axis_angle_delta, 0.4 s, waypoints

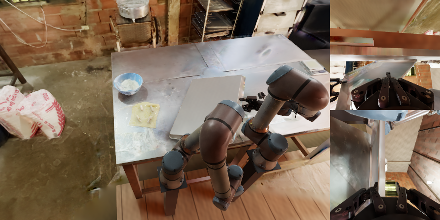R 355 -245 200, 46 89 -3, 2 2 100, 58. L 120 25 72, 98 10 -14, -10 99 0, 1. Camera -418 432 1167, 63 -12 -76, -19 -98 0

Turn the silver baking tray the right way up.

right position: 2.4 -0.4 2.6; rotation: 0.94 -0.34 0.10 0.8; gripper: 3.8
left position: 0.0 0.0 0.0; gripper: 0.0
